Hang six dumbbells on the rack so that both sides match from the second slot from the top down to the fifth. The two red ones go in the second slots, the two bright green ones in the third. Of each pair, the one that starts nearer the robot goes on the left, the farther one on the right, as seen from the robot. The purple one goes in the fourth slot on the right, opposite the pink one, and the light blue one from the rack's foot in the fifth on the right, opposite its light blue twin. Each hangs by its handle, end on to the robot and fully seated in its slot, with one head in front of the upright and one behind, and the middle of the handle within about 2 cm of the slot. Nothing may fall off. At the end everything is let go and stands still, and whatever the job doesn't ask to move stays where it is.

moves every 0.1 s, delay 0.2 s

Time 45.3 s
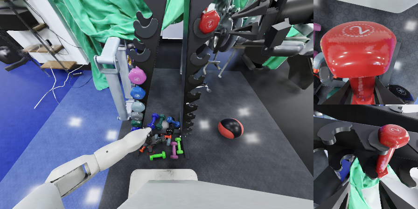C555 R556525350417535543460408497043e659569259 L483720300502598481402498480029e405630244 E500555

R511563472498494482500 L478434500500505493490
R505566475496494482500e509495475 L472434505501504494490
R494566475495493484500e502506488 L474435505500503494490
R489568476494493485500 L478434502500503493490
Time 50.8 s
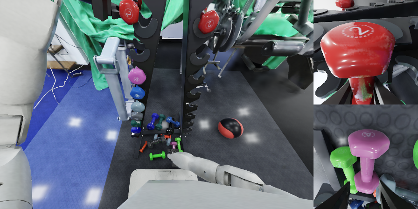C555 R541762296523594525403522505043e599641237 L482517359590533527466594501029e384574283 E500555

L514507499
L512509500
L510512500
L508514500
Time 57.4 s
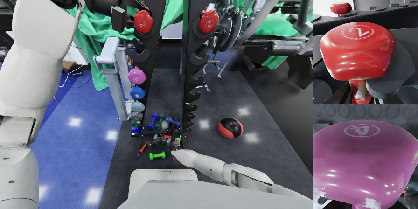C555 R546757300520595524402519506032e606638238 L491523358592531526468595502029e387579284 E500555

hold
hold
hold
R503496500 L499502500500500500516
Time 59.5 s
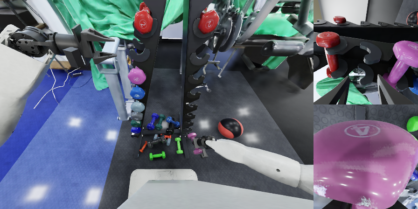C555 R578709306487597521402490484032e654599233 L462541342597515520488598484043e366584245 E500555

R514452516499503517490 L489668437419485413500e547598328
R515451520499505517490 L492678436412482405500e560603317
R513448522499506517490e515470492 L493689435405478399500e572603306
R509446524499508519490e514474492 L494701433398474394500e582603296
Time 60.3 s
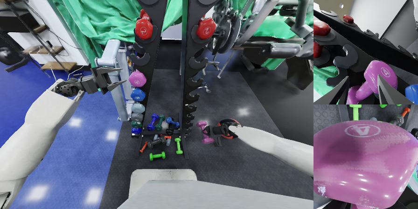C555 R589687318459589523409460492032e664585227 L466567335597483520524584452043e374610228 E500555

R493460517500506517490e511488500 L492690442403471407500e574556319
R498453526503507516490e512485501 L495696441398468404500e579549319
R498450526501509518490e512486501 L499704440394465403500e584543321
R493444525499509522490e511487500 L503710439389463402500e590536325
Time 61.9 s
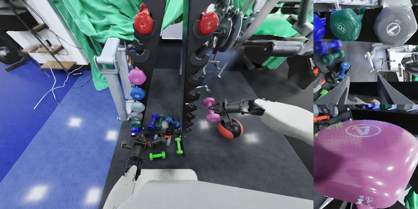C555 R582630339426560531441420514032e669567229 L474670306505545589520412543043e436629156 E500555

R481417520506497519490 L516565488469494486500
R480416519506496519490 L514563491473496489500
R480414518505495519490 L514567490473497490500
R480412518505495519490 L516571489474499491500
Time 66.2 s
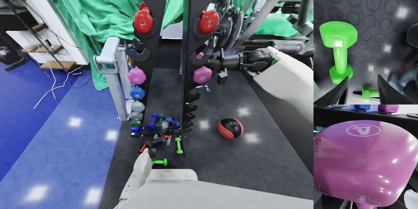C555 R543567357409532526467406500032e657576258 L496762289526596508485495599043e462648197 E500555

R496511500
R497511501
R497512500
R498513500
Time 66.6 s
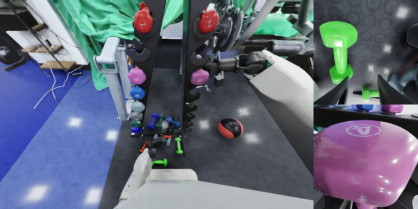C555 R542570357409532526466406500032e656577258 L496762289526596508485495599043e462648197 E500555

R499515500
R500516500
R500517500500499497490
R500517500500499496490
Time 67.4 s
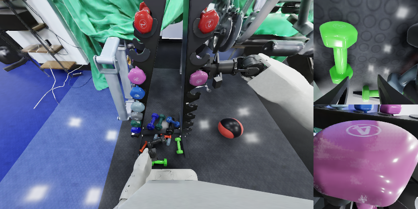C555 R541571357408529526470405499032e656579258 L496762289526596508485495599043e462648197 E500555

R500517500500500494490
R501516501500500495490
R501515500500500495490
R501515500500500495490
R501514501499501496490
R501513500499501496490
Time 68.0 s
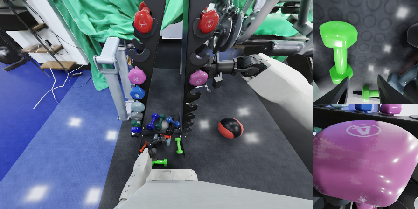C555 R541571357408529526470405498032e656579258 L496762289526596508485495599043e462648198 E500555

R501512500499500496490 L504506492495503499500
R501511500499500497490 L508511484491506499500
R501512500 L511517481489508500500
R501511500 L512520482488509500500e497504527
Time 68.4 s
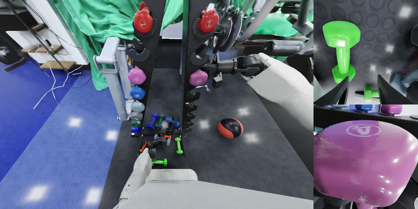C555 R541571357408530526469405498032e656579258 L497763287527596504488500599043e462648199 E500555

R501511500 L511523485488508500500e499504533
R501509500 L508524491490507500500
R501508500 L503524498494505501500
R501506500 L507522497495503500500
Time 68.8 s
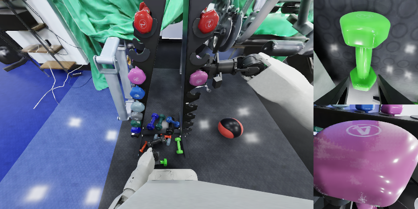C555 R541571357408530526469405498032e656579258 L503771278528595484500517599043e462648208 E500555

R500505500 L510519496
R500505500 L512516497
R501506500 L508513497
R501506500 L506510498
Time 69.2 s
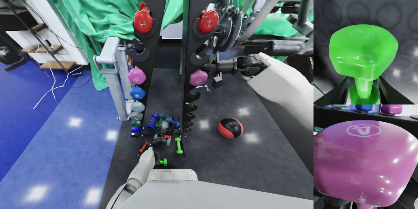C555 R541571357408530526469405498032e656579258 L502779276526594477503523597043e465648219 E500555

R500506500 L504507499
R500505500 L504504500
R500505500 L503502501
R500505500 L503502501
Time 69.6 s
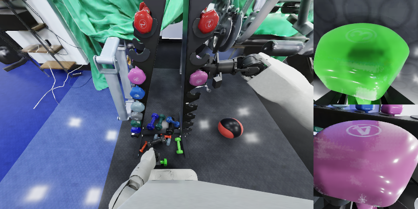C555 R541571357408530526469405498032e656579258 L504783275526594477503523597043e468648223 E500555

R500506500 L503501500501501500460
R500505500 L503501500501500500460
R500506500 L502502499500500500471
R500505500 L502501500500500500473
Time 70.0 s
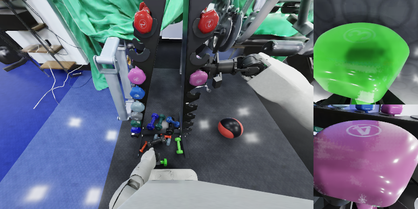C555 R541571357408530526469405498032e656579258 L504783275526594477504523597029e468648223 E500555

R500506500 L502501500500500500473
R500506500 L502501500500500500473
R500505499 L502497503501500500490
R500505499 L503491507503500500490
R500506500 L502484513505500500490
R501506500 L501478515505500498490
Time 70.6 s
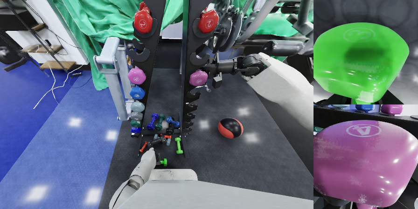C555 R541571357408530526469405498032e656579258 L504783275525594478504522598028e468648222 E500555

R500505500 L499470522507500498490e478503479
R500505500 L498465526509500498490e476503478
R500505500 L496463525509501498490
R500505499 L495465521508500498490
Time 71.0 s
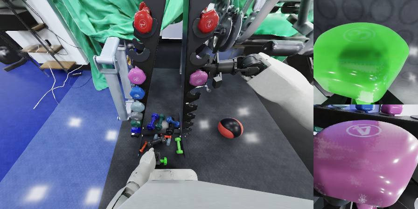C555 R541571357408530526469405498032e656579258 L504776279524596485504514599028e463649213 E500555

R500505499 L495469518507500499490
R500505500 L496473515506500499490
R501505500 L498478514505501498490
R500505500 L500481513504501498490
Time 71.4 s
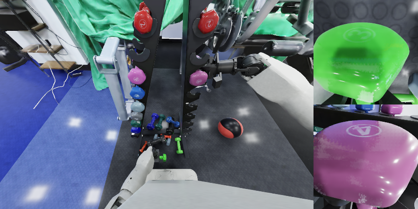C555 R541571357408530526469405498032e656579258 L501765284524597495504505600028e457648205 E500555

R500505499 L501487512503500498490
R500504499 L502490511e493501503
R500505500 L503493510e494501504
R501505500 L503493511
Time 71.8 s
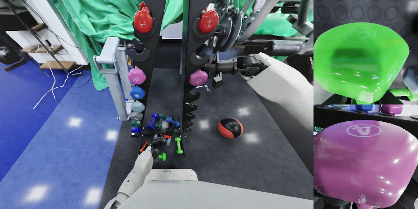C555 R541571357408530526469405498032e656579258 L500761285524597497504502600028e454648202 E500555

R500505500 L504492513
R500504500 L505491514
R500505499 L505492512
R500505499 L503495508
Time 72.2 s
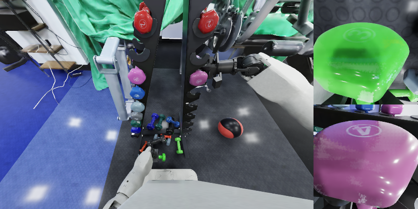C555 R541571357408530526469405498032e656579258 L499761285525597497504502600028e453648202 E500555

R500505500 L502499503
R501505500 L500502499
R500505499 L499502498
R500505499 L500502498
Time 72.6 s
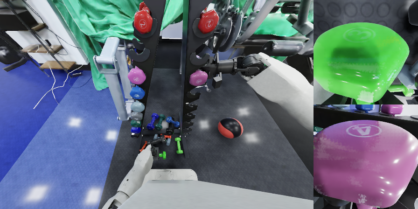C555 R541571357408530526469405498032e656579258 L501759288526597499504500600028e453648203 E500555

R501505500 L500502499
R501505500
R500504500500500499516 L495491500503503501490
R500504500500500499516 L491480501506505502490
R507502498500500499515 L486467507517512507490
R513494495 L482463509527518511490
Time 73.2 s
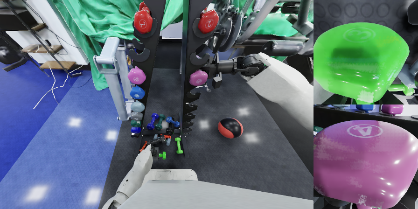C555 R541572357409531526467406497038e656579258 L500757288526597501506498600028e450648202 E500555

R526492493 L481461511535522513490
R535488491 L481462510537524514490e445485477
R544498488 L480464512538526516490e447483484
R550509485500501499500 L482461516540526516490
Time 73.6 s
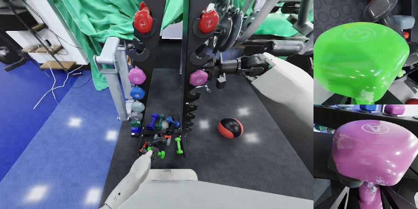C555 R545572356409532526466406497046e658577256 L496743292517595526529469591028e438645193 E500555

R548530485499502496500 L483458520542526515490
R543543486500503493500 L484455523543526514490
R531551488501504493500 L484453523543527514490
R524555490501505492500 L485450524543527515490
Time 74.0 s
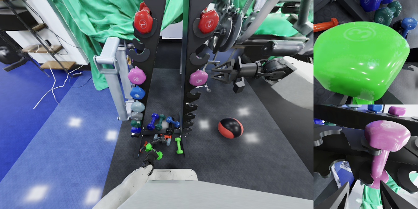C555 R565575352410534529464407496046e666567242 L492729295518572567571443542028e417637188 E500555

R517557493501506492500 L486444526543526515490e467485511
R513556495502507492500 L486440527543526514490e469485513
R511554496503509492500 L486433524541524513490
R509554496504510493500 L487430519539524513490
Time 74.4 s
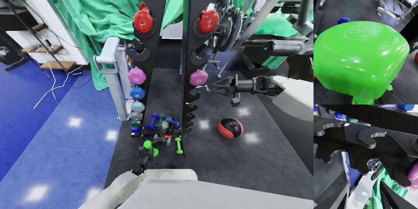C555 R574596349418543537452413495046e669563233 L487714299537540584587455483028e402630192 E500555

R509553497504510493500 L487421517534521512490
R509554497504511493500 L485413517530518511490
R509554496504511494500 L484408516522511509490
R504533495501506497500 L488431513514505504490
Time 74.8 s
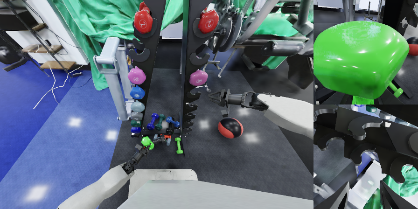C555 R578615349428549549442419496046e669564230 L484697303556518581583484446028e391623196 E500555

R504534495501506497500 L489432509511503504490
R505520499502505498500 L495450503508503502490e482479498
R507531497502507496500 L495437501506501502490e478471497
R504526495500505498500 L493448504505497501490
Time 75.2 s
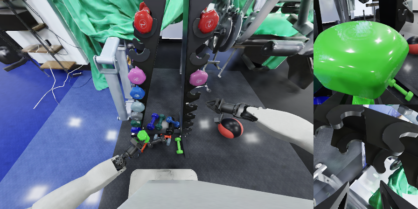C555 R580632348439551561435424498046e668568228 L478671308562515577578504437028e376609200 E500555

R505536494501507497500 L494435505504496501490
R504524497501505498500 L495448505504498500490
R507534494501506496500 L495432507503496501490
R504524494499504497500 L495447508504497501490
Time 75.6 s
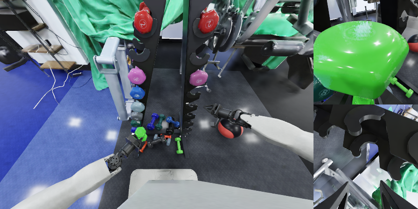C555 R582641347445552566432427501046e668571228 L475658308557522579580507440028e370600199 E500555

R506537492499506495500 L494430508503494502490
R505546488500506494494 L491416511501491505490
R505555485500507492494 L492400513500490506490
R501561477496505492500 L496392517504493508490
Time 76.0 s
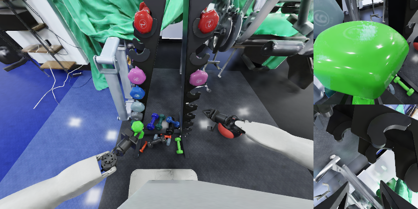C555 R584652345453554570427432504046e666575227 L472643309550530581584508446028e363589203 E500555

R498557478495504492500e488531494 L496394520506494509490e490472526
R496553479494502491500e487530494 L494399523508496510490
R492554476493500491500 L493401525509497511490
R488555472491498492500 L492402528511501513490
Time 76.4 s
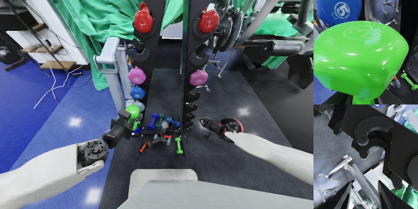C555 R585675338467561572418444511040e662586226 L468606312533545583588517456028e356573214 E500555

R487551475491497491500 L488391534514502516490e502495539
R485548477491497491500 L487374542520507519490e498475540
R482547478490496491500 L487359547524511521490e496463541
R480546478489495491500 L486350551528518525490e492442532
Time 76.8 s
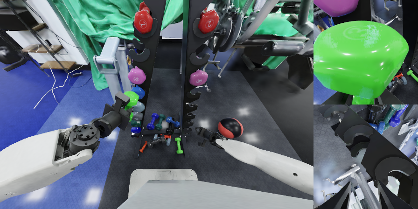C555 R582693329474571565411456513040e658595225 L467591315530549582585526454028e356571220 E500555

R479544481490495491500 L483339558533524529490e492436528
R478543483490494491500 L480328565540531532490e491432522
R477545483489494491500 L477319571545538535490e494442524
R477546484489494492500 L476319573550545538490e498456529
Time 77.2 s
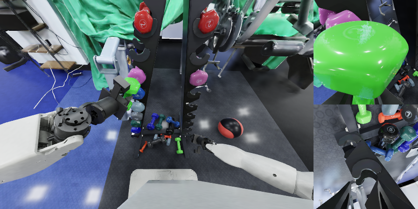C555 R576712319481583553405471512040e651606227 L469576320535546582577536447028e355568225 E500555

R485526493494497496500 L474336565546541535490e499464527
R485526493493497495500 L473339565549546537490e505481539
R494517494495498496500e488513503 L471357556545540536490e506487538
R490525496494497495500e481519506 L470364558550545537490e512500550
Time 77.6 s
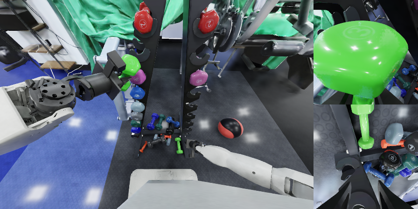C555 R567730311488591539401484506040e640617232 L471556330550535579558554439028e355561230 E500555

R488517494495498498500 L466381554547539535490e513504550
R486529490493497495500 L467400551546541537490e519512562
R489518493495498497500 L470421544541538536490e521513563
R490529495494498496500 L471438545542540535490e527517569
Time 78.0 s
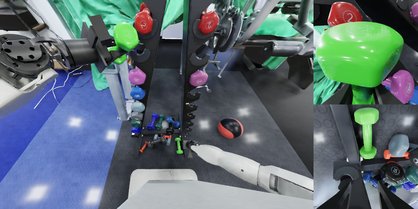C555 R564739310493594533400491502040e633623234 L471535339568523570533575443028e356562236 E500555

R492518499496498498500 L471451543539535531490e527515565
R493529501496498496500 L473463545538536528490e532516570
R493518499497499498500 L477472541532530522490e530512562
R495524500497499499500 L482499534528528516490e525516545
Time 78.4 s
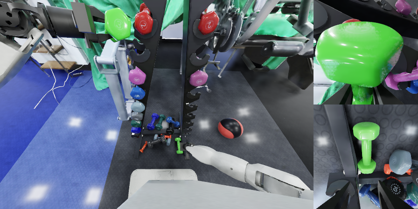C555 R560749308497596527400497499040e625628236 L468526345583527548493592461028e361567249 E500555

R494527503497499500500 L487522527524525511490e520521529
R501528504497500498500 L495525518515516503490e513520513
R497519505 L502521510506507498490
R496507504e495505504 L503499504503502494490
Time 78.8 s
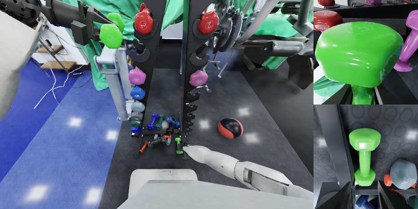C555 R559760308500597524400500497040e617632239 L464534355588538529462592494028e368573261 E500555

R499501503e501503502 L499476501504500492490
R503499500e506501500 L496464502505500491490
R503498500e506501500 L495465502505500492490
R503498500e506501500 L495469503504500492490
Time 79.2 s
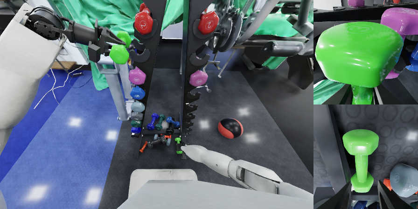C555 R557764309499597523400500496040e612634241 L466546356588542524458591495028e370578262 E500555

R503499500e506501500 L494471503504499493490
R503499499e506501500 L496476502503499494490
R501498500e506501500 L498486501502500497490
Re505501500 L499495501
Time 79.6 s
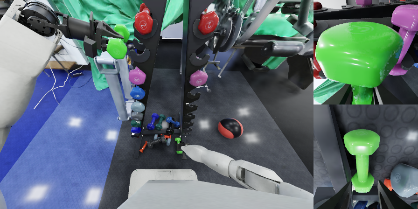C555 R558764309499597523400500496040e612634241 L465540356590536526463593498028e370577262 E500555

Re505501500
Re505502500
Re505502499
Re505502499
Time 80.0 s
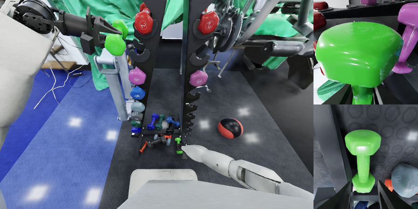C555 R558764309499597523400500497040e612634241 L465537357590534526465594499028e370577262 E500555

L502498499500503500490
L503499497499505499490
L503498497499506499490
L504496497499507499490
L514496498499505499490
L522495499e515510515
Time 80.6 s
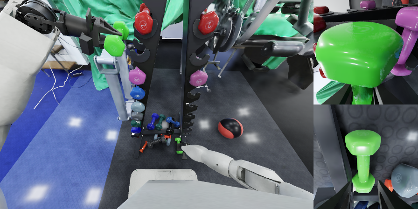C555 R558764309499597523400500497040e612634241 L465538356591534522465594500028e371577263 E500555

L527495498e517512516
L528496496
L525499497
L521500499
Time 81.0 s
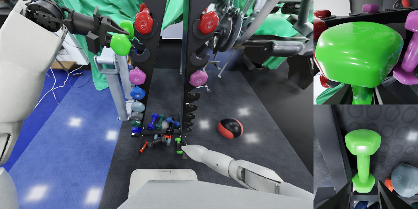C555 R558764309499597523400500497040e612634241 L472537356592534518466594500028e375580269 E500555

L519500498
L517500498
L515503498
L513505498
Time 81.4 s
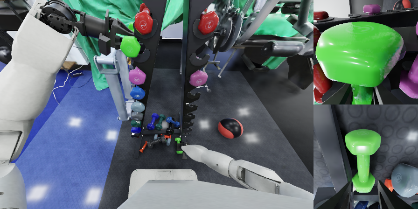C555 R558764309499597523400500497040e612634241 L479539356592534518465594500028e379582272 E500555

L510506498
L508509499e507510501
L506509499e507510500
L505509499
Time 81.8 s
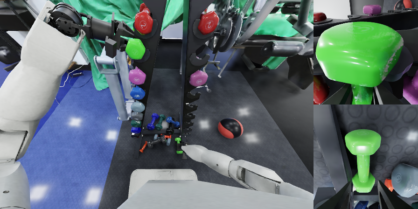C555 R558764309499597523400500497040e612634241 L482541356592534518466594501028e381584273 E500555

L504509499
L502508499
L501507499
L501509499
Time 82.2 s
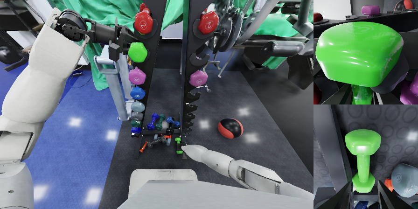C555 R558764309499597523400500497040e612634241 L484544356593533518467594500028e382587273 E500555

L501512499
L501512499
L500511499
L500511499500500503490
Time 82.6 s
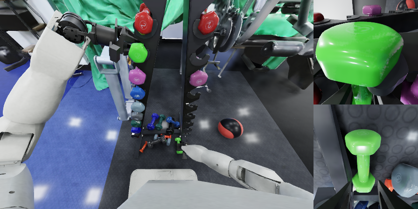C555 R558764309499597523400500497040e612634241 L484544356593531518469595501028e382588272 E500555

L500511499500500503490
L500510499500500504490
L500511499499501504490
L501510499499500503490
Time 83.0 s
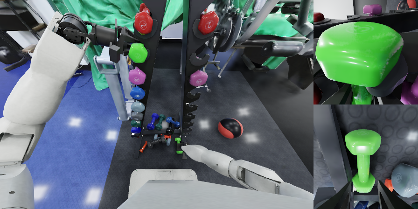C555 R558764309499597523400500497040e612634241 L484544356594530518469595501028e382588272 E500555

L501509500500500503490
L500508500500500503490
R501505504 L500508500
R502511509501500500500 L501507499
R501518512 L501505499
R497520516 L501504499
R496523514 L501503499
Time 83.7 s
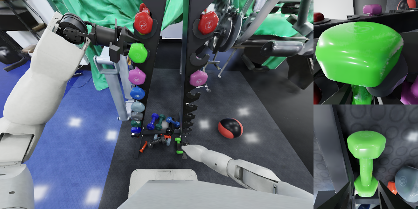C555 R560768310499597522400500497040e609635242 L484544356594530519469595501028e382588271 E500555

R495524512502500500500 L501503499
R496521509 L501503499
R496518507 L501503499
R496513506 L501503499
